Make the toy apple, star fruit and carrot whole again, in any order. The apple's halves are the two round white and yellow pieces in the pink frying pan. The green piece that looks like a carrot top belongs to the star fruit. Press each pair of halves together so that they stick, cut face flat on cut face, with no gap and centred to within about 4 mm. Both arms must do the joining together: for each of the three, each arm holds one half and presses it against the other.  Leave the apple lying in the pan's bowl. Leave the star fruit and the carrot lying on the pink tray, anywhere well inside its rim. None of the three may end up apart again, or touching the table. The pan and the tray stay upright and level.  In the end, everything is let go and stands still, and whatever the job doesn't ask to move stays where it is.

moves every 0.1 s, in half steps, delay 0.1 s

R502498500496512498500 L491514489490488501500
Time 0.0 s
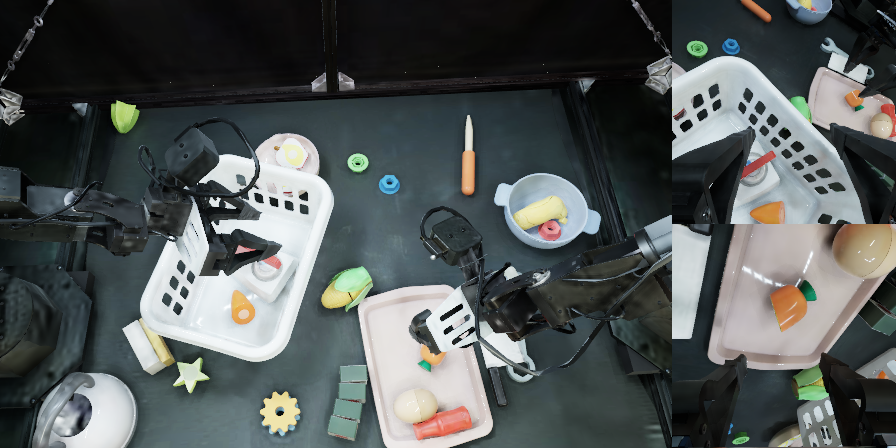C563 R529685306459589518420474446062 L477658327580555523545468417061

R506496500494522496500 L479526481480476505500
R504490500492530495500 L472532474475468508500
R500484498490530495500 L470532472473466508500
R498484494490530495500 L470530474473466510500
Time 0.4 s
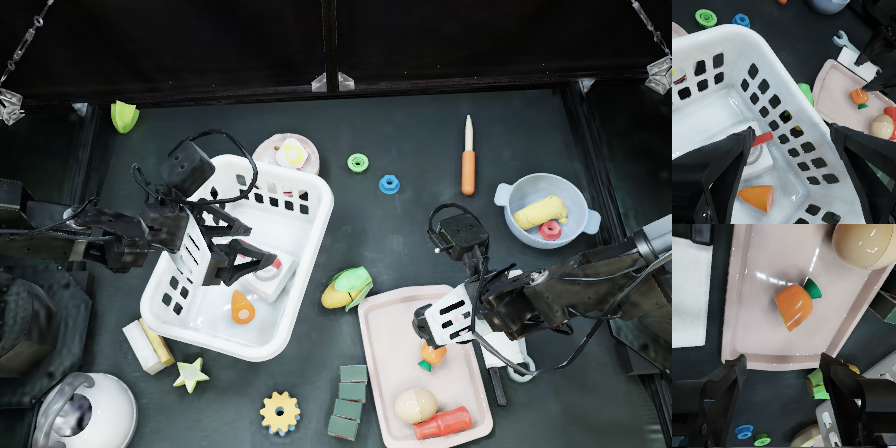C563 R531685307465591520413476458062 L474663324575561527557461428061

R500484494490532495500 L470528474473466512500
R500486494490532495500 L469526478473466514477
R500484494490530495500 L474522476473468514477
R498484494490530495500 L479520479475468514487
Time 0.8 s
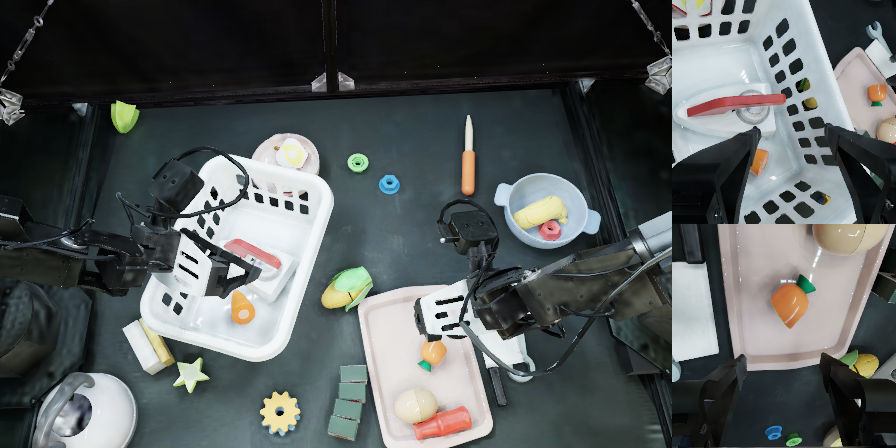C563 R533684307473594522405478477062 L467669319563572530574456449046

R498484496492532495500 L483516479475468516500
R498484496492532493500 L487516481475468516500
R498484496490532493500 L489516483475468516500
R500486498490532493500 L495516486477468518500
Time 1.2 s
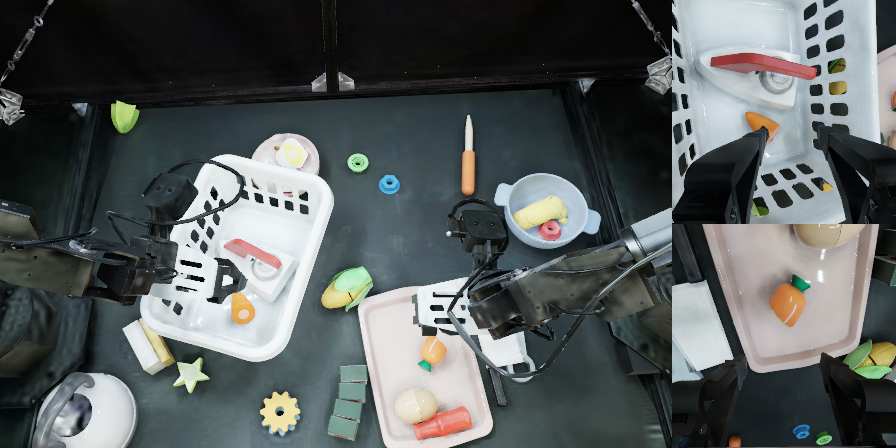C563 R534683306481596522402482496062 L462674316548583529587459472039

R498484500490532493500 L495516488477468518500
R500484502492532493500 L499516490477468518500
R498484502492532493500 L500518494477468518500
R498484500492532493500 L504516500477468518500
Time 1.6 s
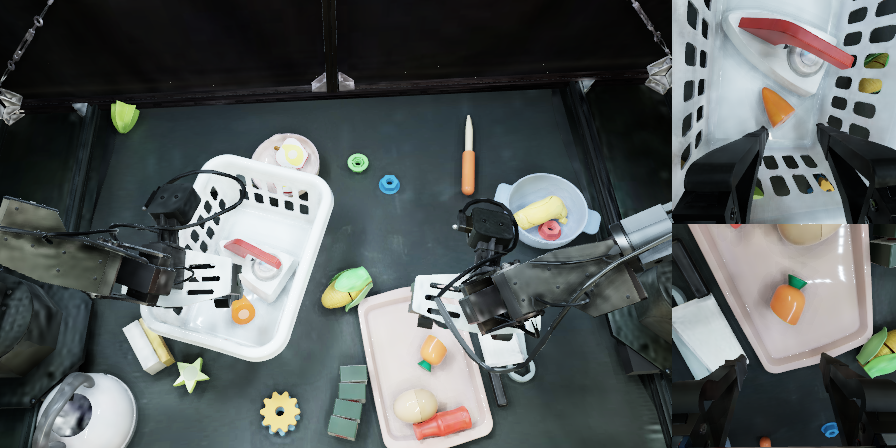C563 R535681305491598520402487516062 L460678313531592524595469495039

R498486500491532491500 L506518504477466518500
R496488502494522496500 L508508505485478511500
R496488502494520496500 L508506505487480509500
R496486500494520496500 L508506505487480509500
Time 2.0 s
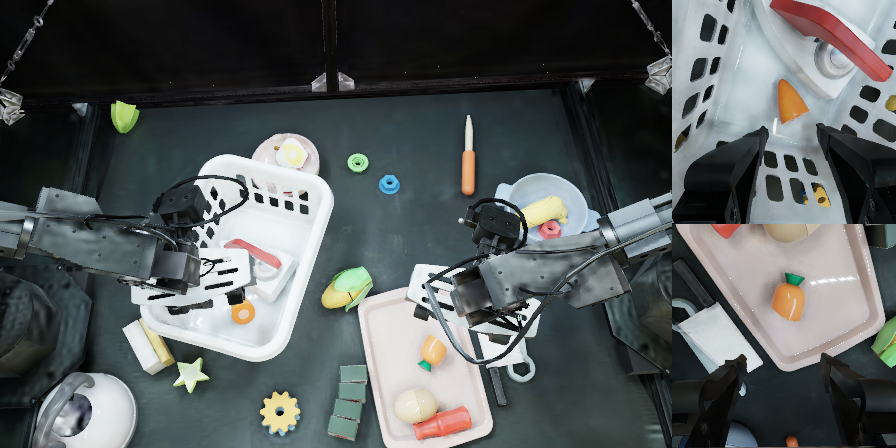C563 R536680305499599517405493531062 L460682312517597517597481514039

R498486502494522496500 L508508507485478511500
R496488502496520496500 L507508509485478509500
R496488500496520496500 L507506509485478509500
R496488500494522496500 L508506507485478509500
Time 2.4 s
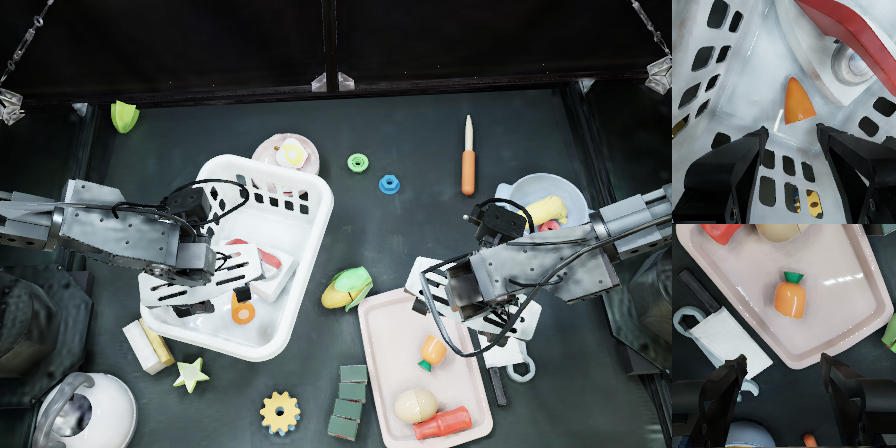C563 R537679305505599514409498542062 L459685312508599510596490527039

R496488502496516496500 L510502507490484505500
R494490502498510500500 L510498507494492502500
R494492502 L510494507
R492492501 L509492509
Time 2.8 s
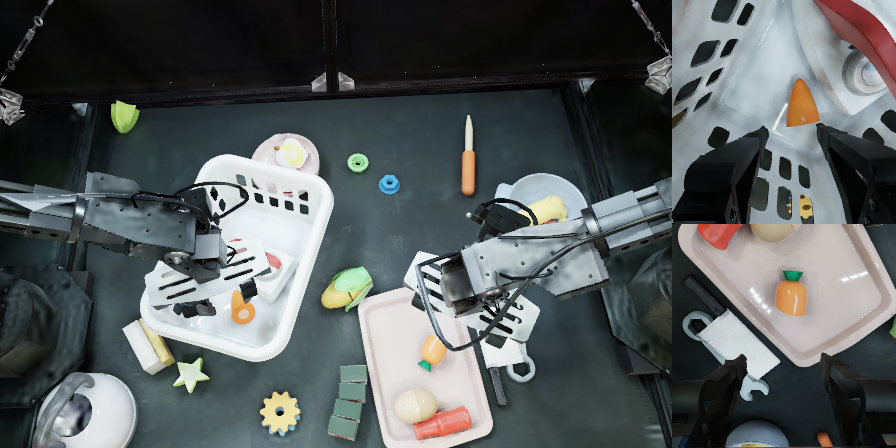C563 R538679305508599512413502549062 L460687311503600504594496534039

R492492501 L509490509
R492492501 L509490509
R494494502 L506494506
R498496502 L504494504
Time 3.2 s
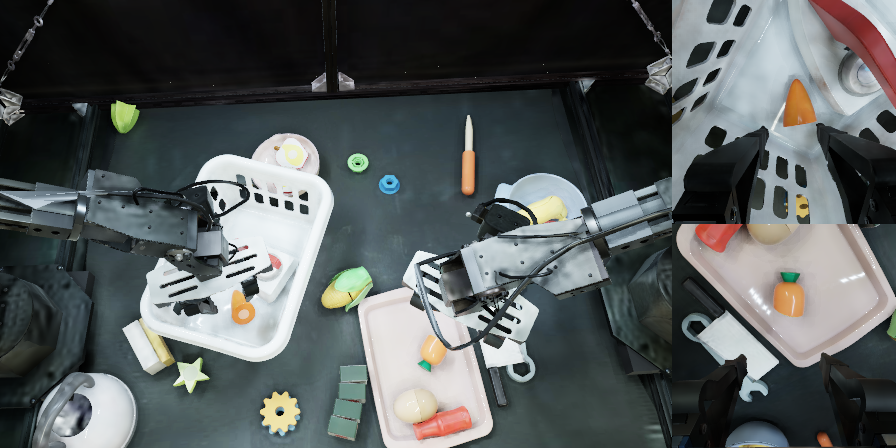C563 R537678305508599512413501549062 L460686312503600504594496535039

L502496502
R498496502 L502496502
R498496500
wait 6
R489516481 L506524504502496498500
R481534463500498498500 L512548507502494498500
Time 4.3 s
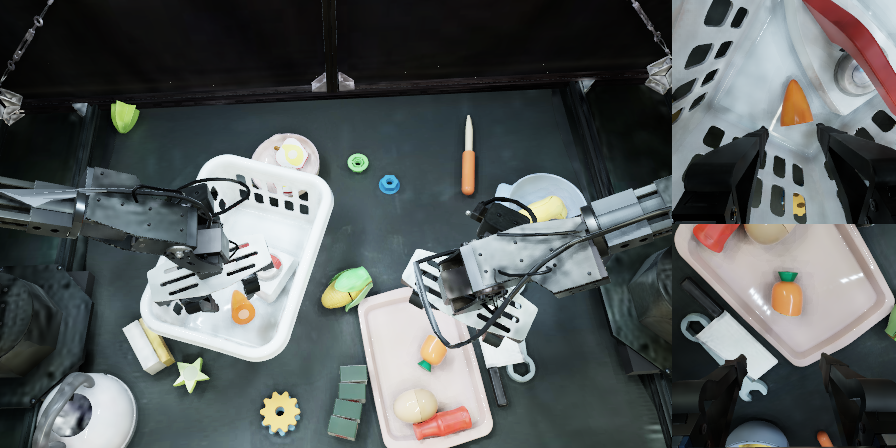C563 R536678305508599512414501550062 L461686313504600504594495535039

R475550448 L506556506
R474558438 L494552502
R485564457 L490542499
R496572478 L488534499
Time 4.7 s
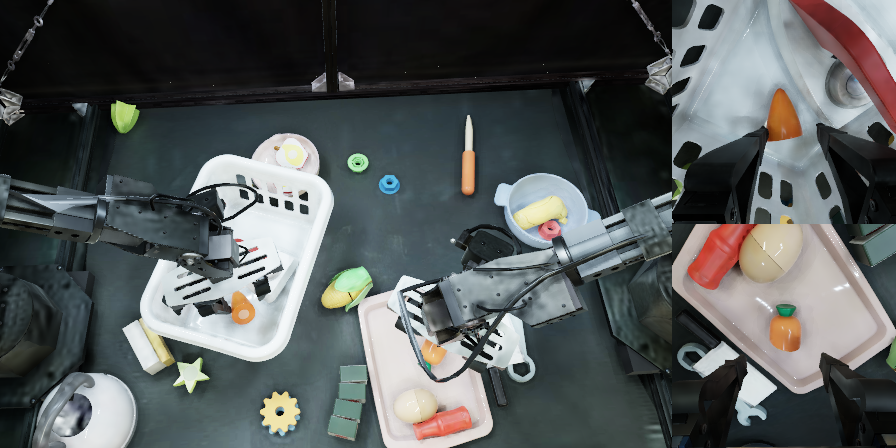C563 R532685298508599512414501550062 L464692314507600505593492536039

R500560494 L486530499
R508552501 L486526499
R514542503 L486522497
R514534503 L486516499
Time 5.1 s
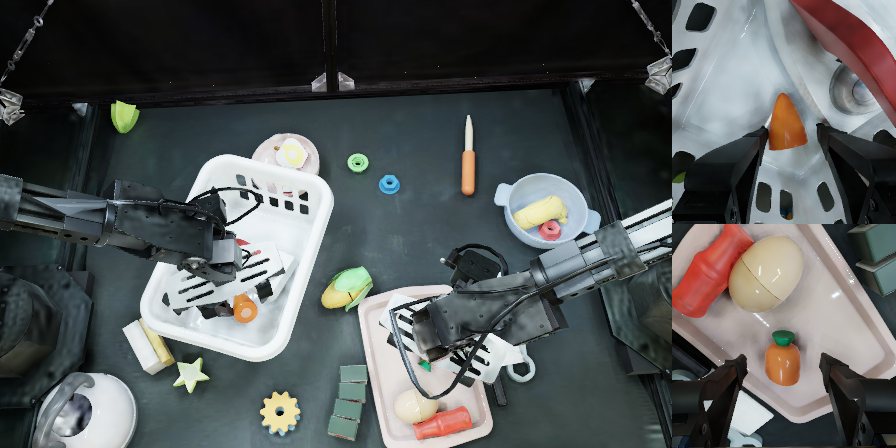C563 R530693296506599511413500550062 L464694314507600505593492536039

R514528503 L486514497
R514526503 L484514497
R514522501 L486514497
R514518501 L488512499
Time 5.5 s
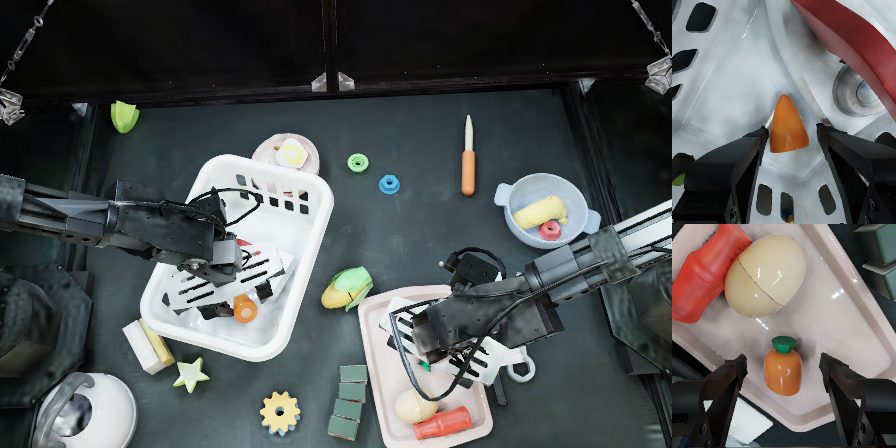C563 R530695296506599511413500550062 L464695314506600505593493537039

R514516503502500496493 L494506500500500502493
R514514503502500496493 L494504500500500502493
R514512501500500496486 L498500500500500500486
R514514501500498496486 L500500500500500500486
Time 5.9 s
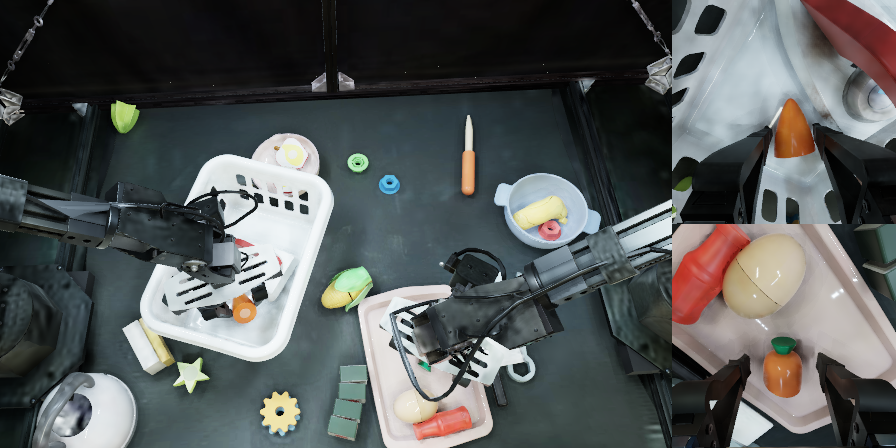C563 R531696297506599511413500550054 L463696314505600505593494537031

R510510501500498496486 L500500500500500500486
R506506500500500498486 L500500500500500500486
R504504500500500498486 L500500500500500500486
R502502500500500500486 L500500500500500500493
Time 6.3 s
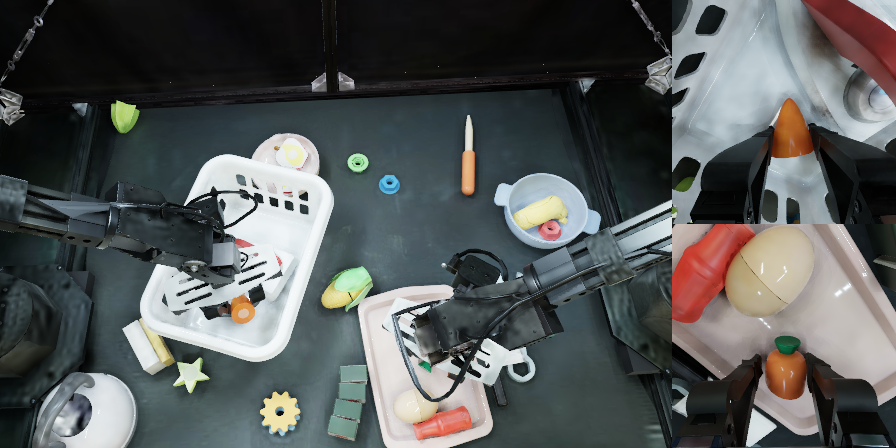C563 R532697297508599511413501550034 L462696314505600505593494537026

R500500498500500500486 L500500500500500500493
R502500500500500500486 L500500500500500500493
R500500500500500500486
R500500500500500500493
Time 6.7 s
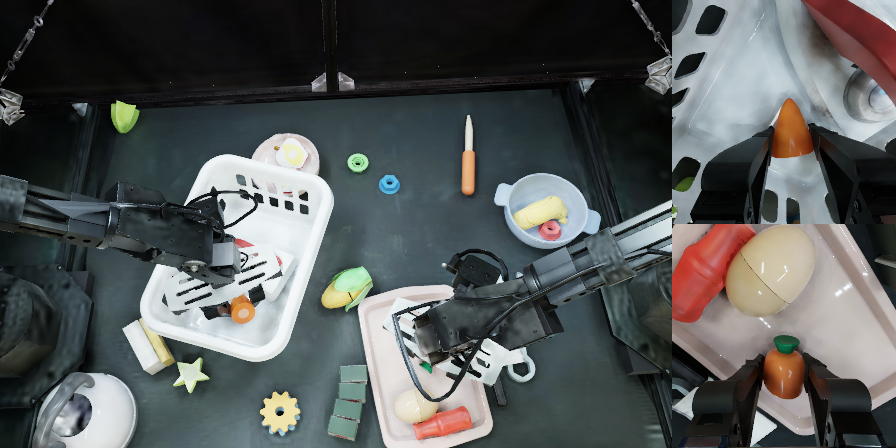C563 R532697297508599512413501550030 L462696314505600505593494537026

R500500500500500500493
R498474498495502512493 L500478500501498492490
R494448496488502525490 L500458498501496486490
R484428497481508537490 L504440498500492478490
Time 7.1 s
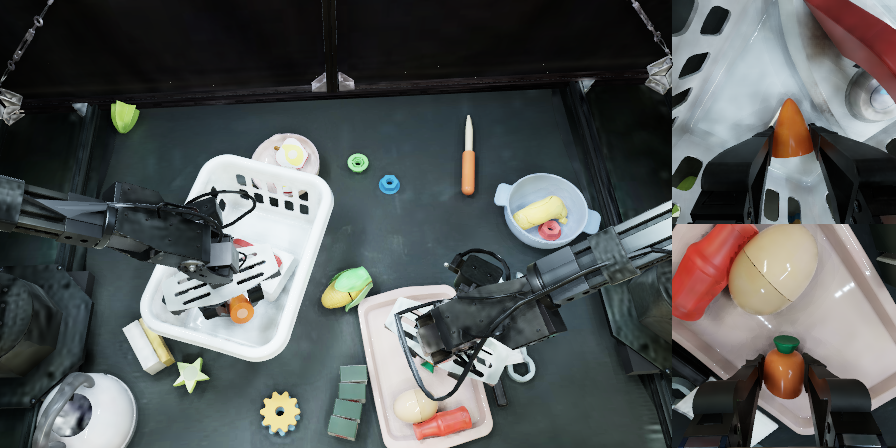C563 R533696296505599510413499550029 L462695314506600505592493537026

R474424502479510543490 L510436499500488474490
R469428510479514543490 L520438501498486474490
R467430514481514545490 L526442504498484474490
R467430512481514545490 L532444506496484474490
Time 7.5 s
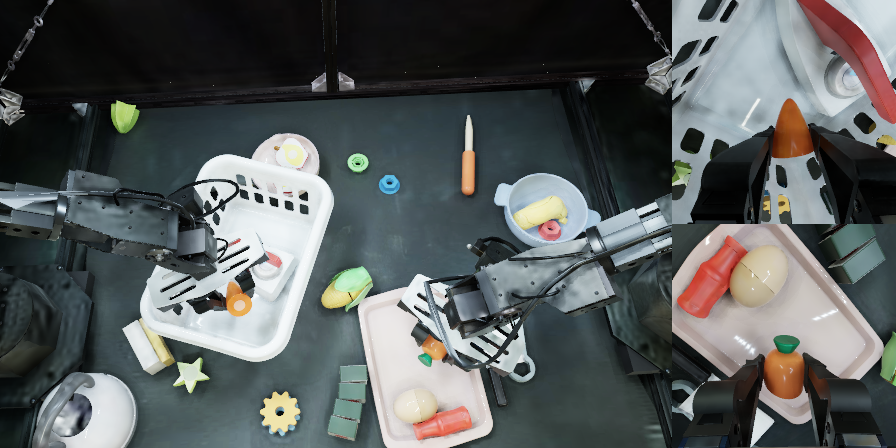C563 R529685297483599499418486556029 L464685314519598506588481544026

R467428514483514547490 L536444506496484474490
R467426514483514547490 L538444507496484474490
R465426514485514547490 L544442507496484474490
R463424516485514547490 L550438507494484472490
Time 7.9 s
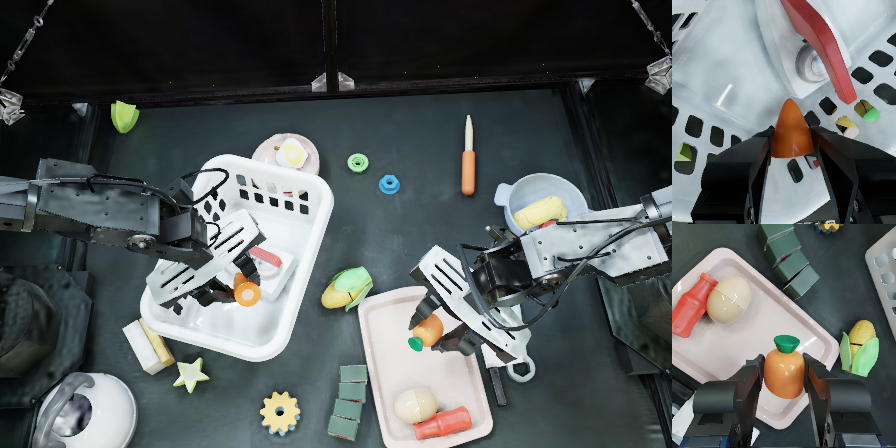C563 R524675298458590492429473565029 L468678315531595506579471553026

R465424516485514547490 L553434510494482472490
R465420520487514547490 L557432512494482472490
R465418518487514547490 L557432512494482472490
R463416517489514547490 L555432512494482474490
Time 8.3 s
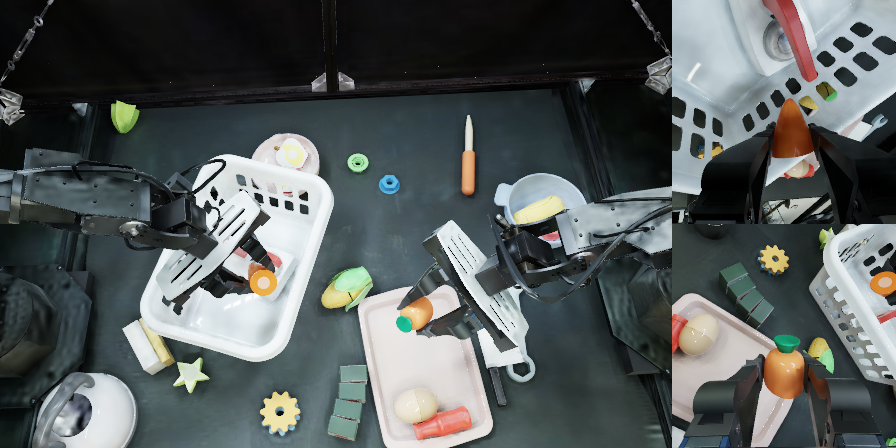C563 R519663301435575489444462573029 L475670316542590506569464563026

R463416519489514547490 L557432514492482473490
R462412521491514547490 L557436514492482473490
R462410523489516547490 L557438516490482473490
R462408523491516547490 L557444516490482475490
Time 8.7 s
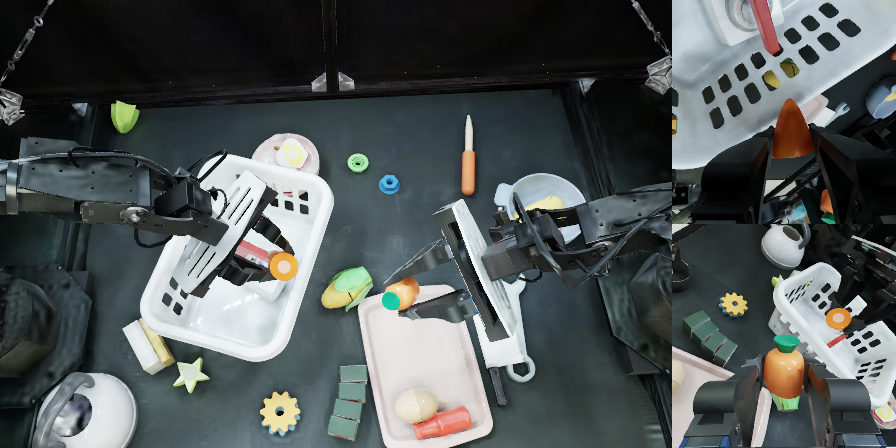C563 R513651303417555491461454580029 L482662318553585507556459572026

R464408524491516547490 L559448520490482477490
R475434516496510534490 L543462513493488483490
R475432514496510534490 L541462513493488483490
R473424516493512538490 L545460513489486481490
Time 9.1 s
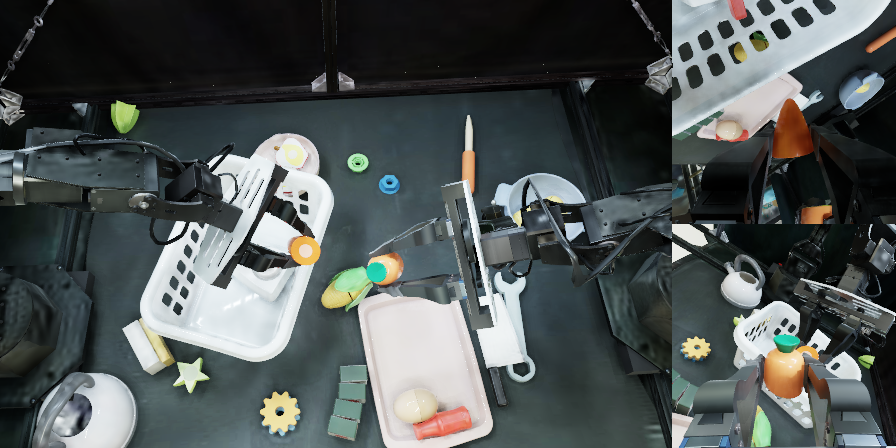C563 R508639307406534496479451585029 L489657320560580508544459580026

R477438512494510530490 L539464511491488485490
R473436512494512532490 L541454509491488481490
R465426514493514538490 L546442505492488477490
R465438514498514534490 L540438499494492478490
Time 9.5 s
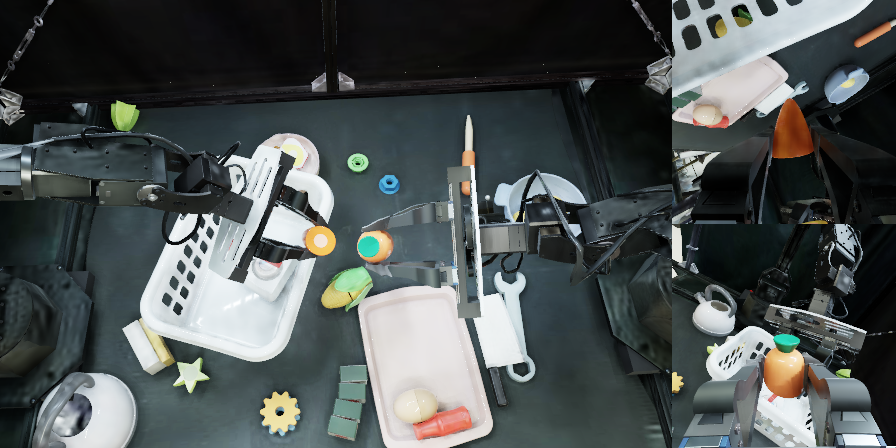C563 R504630310402517503494452588029 L494652322565576508535461585026

R473464512500512522490 L528444494497496482490
R481484509501510514490 L521452489499500486490
R483486507499508512490 L517454489499502488490
R484486503499506510490 L517452487499502488490
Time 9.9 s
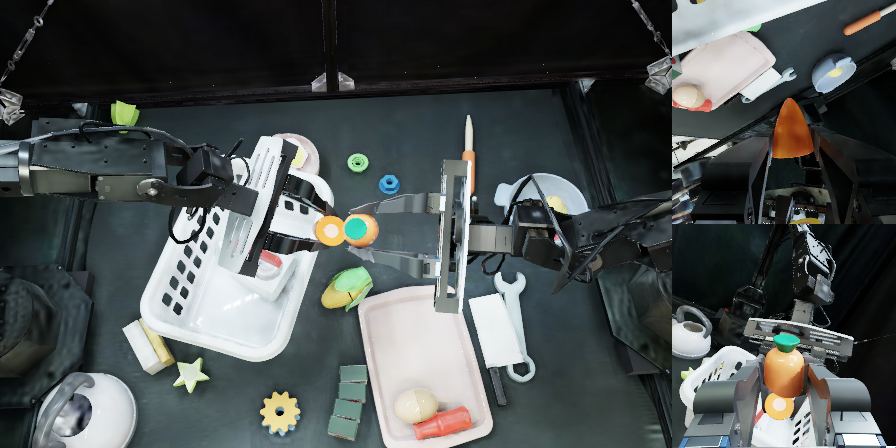C563 R501626313401506510506453588029 L497648322569572509529462588026

R486486503501504510490 L515454487501502488490
R486486503501504510490 L513456485501502488490
R486484503501504510490 L515456485501502488490
R488486501501504508490 L515458487501504488490
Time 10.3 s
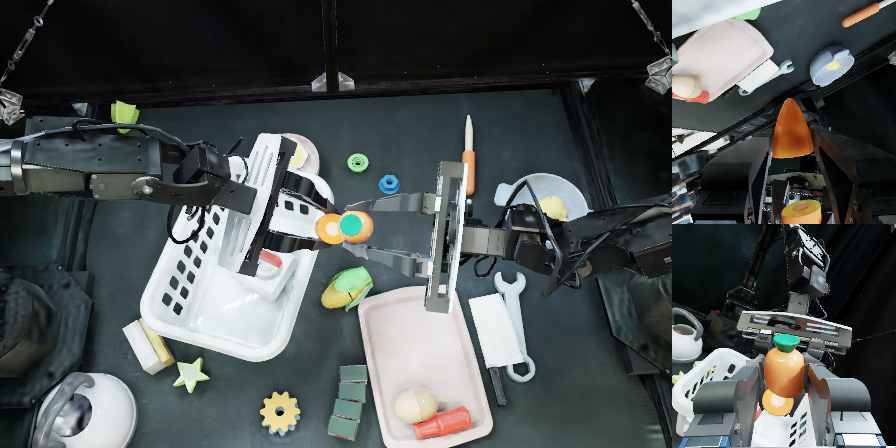C563 R500627314401503514510454588029 L498645321571570508527462588026

R490482497500502506490 L513462489501504488490
R490482495 L513466491503504490490
R492482495 L511470493503502492490
R492484495 L511470493503502492490
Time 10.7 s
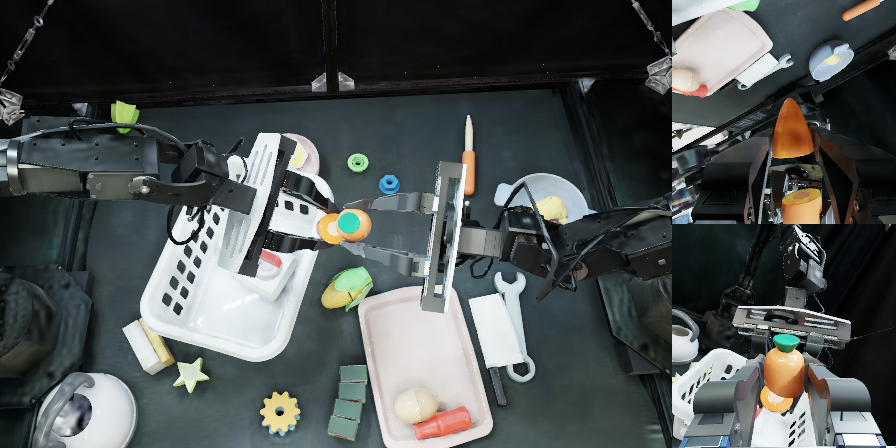C563 R499627315401502515512454588029 L498644321572569508527462589026

R494488496 L511472493503502492490
R496490496 L508476495500502494490
R498494498 L506484496
L504492498
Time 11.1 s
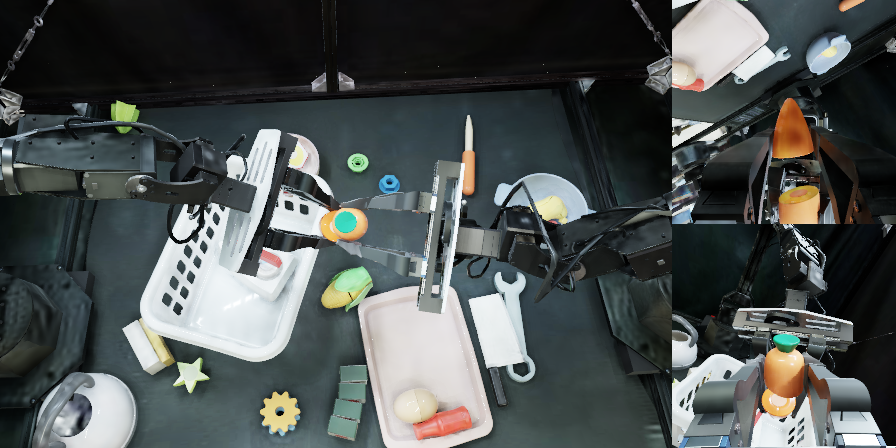C563 R498625314401501515513454588029 L499641320574567508526461588026

hold
hold
hold
hold
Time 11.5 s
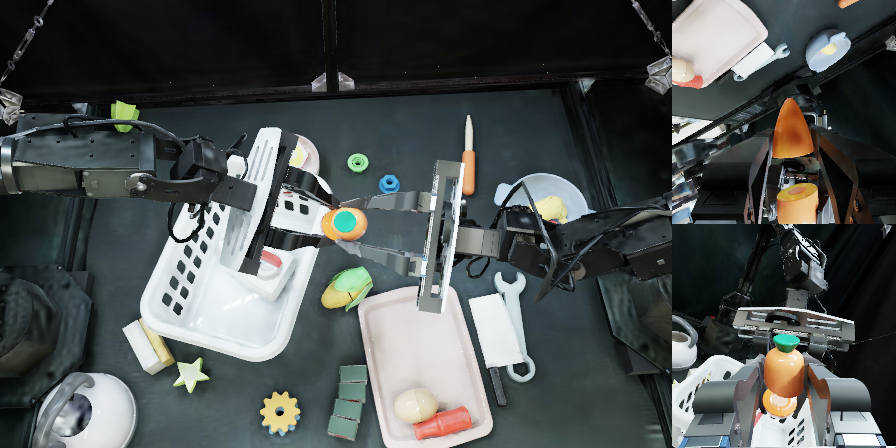C563 R498625314401501515513454588029 L500640320574567507526461588026

hold
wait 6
R498502502502494500490 L502500496498506502490
R496502502506490498490 L504500494496510502490
R496506504508488497490 L506498496492510501490
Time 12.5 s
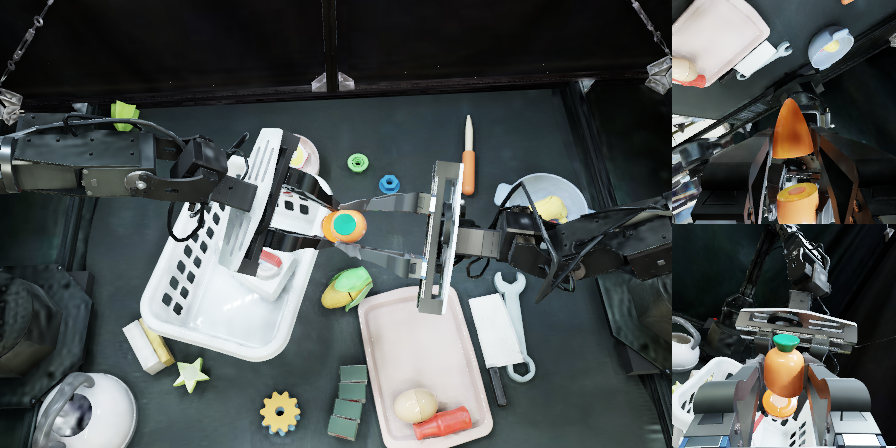C563 R498625313401500512511453588029 L500640319574567505530460587026

R496506506508486495490 L506504504490510503490
R498510506504490496490 L504502506492504503490
R497510508 L504498506494500504490
R500512506 L504494502
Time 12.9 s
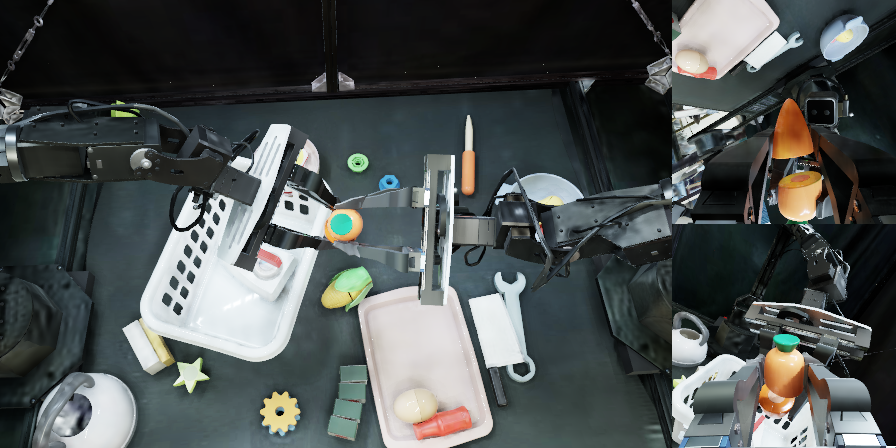C563 R497626313400502505504450587029 L501638318574567498536464586026

R499516508 L504494504
R502514506 L502500504
R502512506 L500504504
R504510506 L500506504
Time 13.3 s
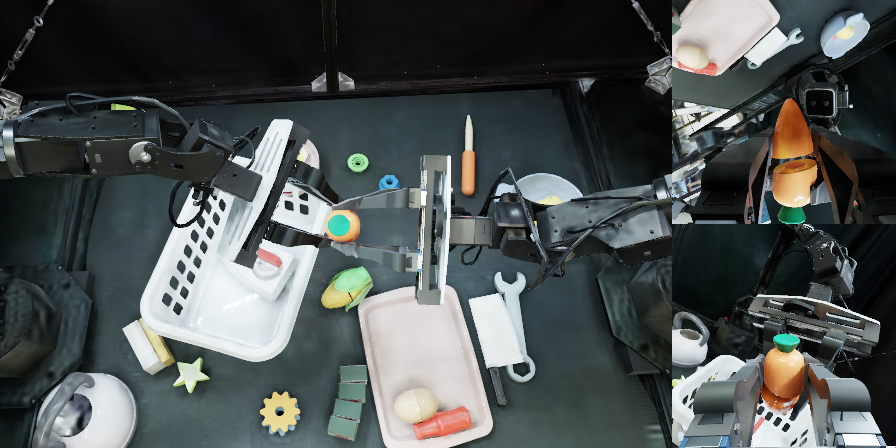C563 R497626314400501504503450586029 L501637317574568497536464586026

R504512504 L502506504
R504510506 L502506504
R504510506 L502506504
R504510506 L500504504
R502508506 L500504504
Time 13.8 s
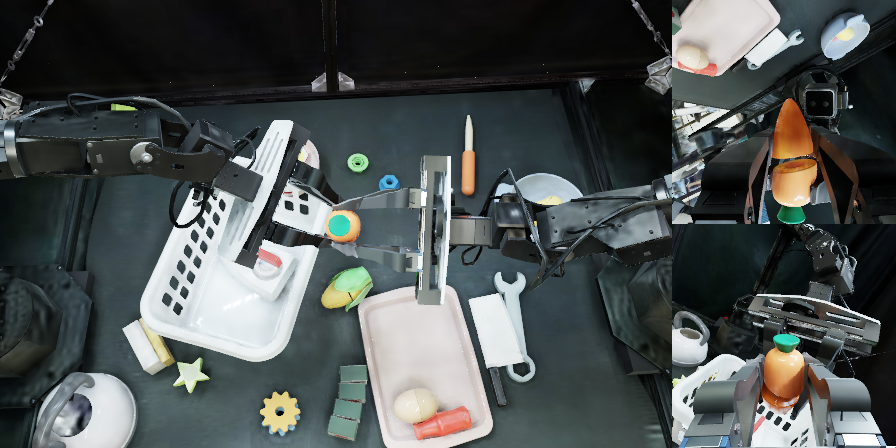C563 R497627314400501505503450587029 L501637317573568497536465586026

R502504504 L500502504
hold
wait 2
R500504502 L500498498
R500506502 L500494496
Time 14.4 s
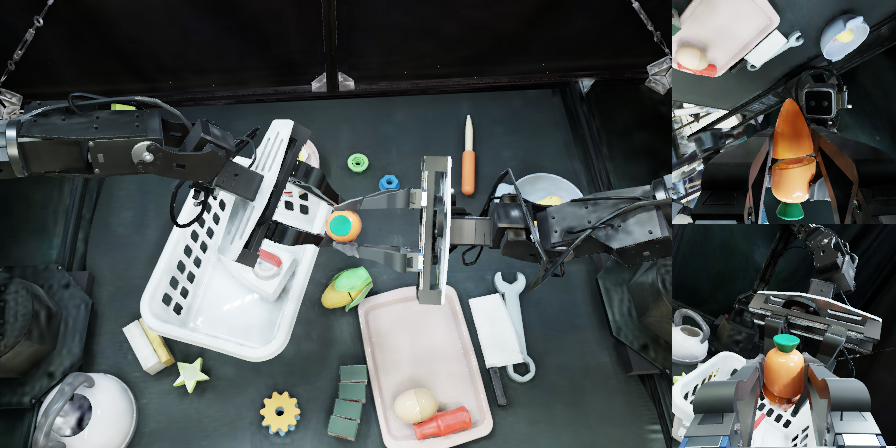C563 R497628314400502505503450587029 L501637318573568497535465587026

R498508502 L500490496
R498512502 L502486494
R498514502 L503484492
R498518502 L503482492
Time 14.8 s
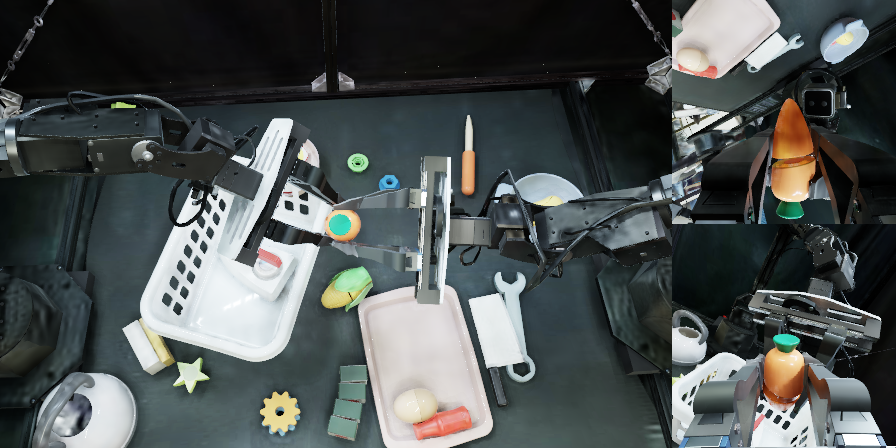C563 R497628314400500505504450587029 L501637318572569498535466587025

R498520502 L505478490
R500524502 L507476490
R500524502 L507474488
R500526504 L507472488
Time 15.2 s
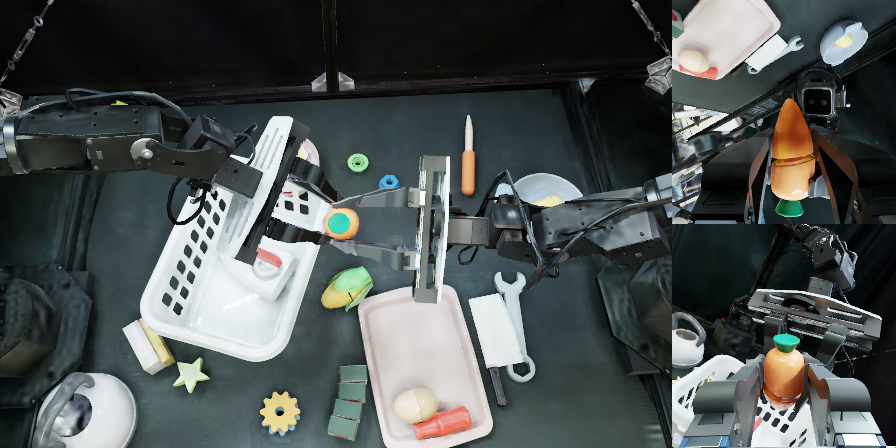C563 R496628315400499505505450586029 L501637318571570498535466587025

R500526504 L505472486
R500530504500500494490 L507468486500500494490
R500532504500500494490 L509468485501502492490
R500536504499500492490 L509464483501502492490
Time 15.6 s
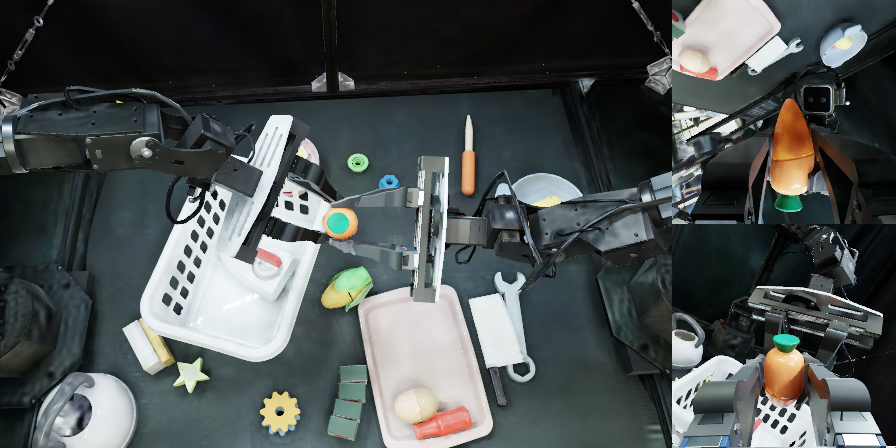C563 R496628315400497505506450586029 L500636319570571499535467588025

R502538506499500490490 L507460480501502492490
R504540506499502490490 L507456478501504490490
R501542508501502490490 L509454481501504490490
R501546510499502490490 L509452479501504490490
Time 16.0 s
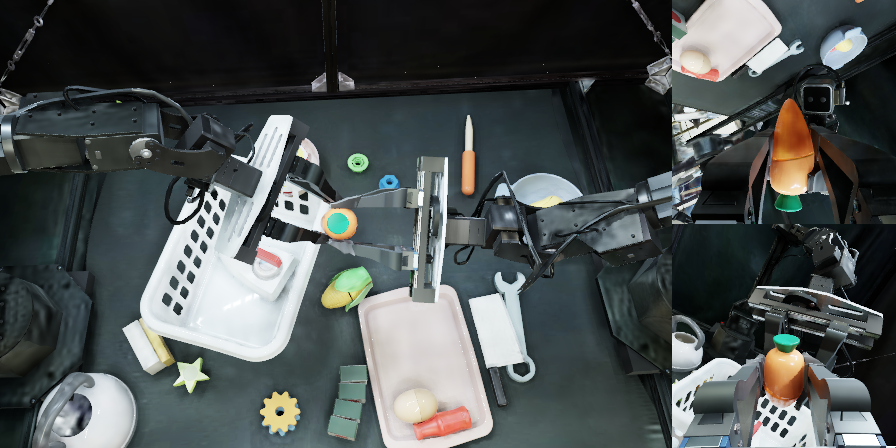C563 R496628315400496504506450586029 L500636318570572499535467588025

R501550510499502488490 L510450477501504488490
R503554512499502486490 L510448477501504488490
R500500500500500500490 L500500500500500500490
L500500500
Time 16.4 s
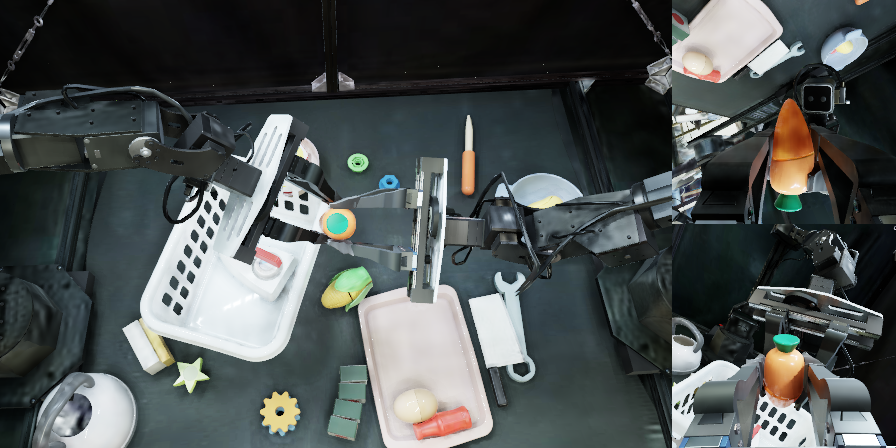C563 R496628315400494504506449586029 L500636318569573499535468588025

R500506502 L502494498
R500508500 L502494496
R500508500 L502494496
R500508500 L502494494500502498514
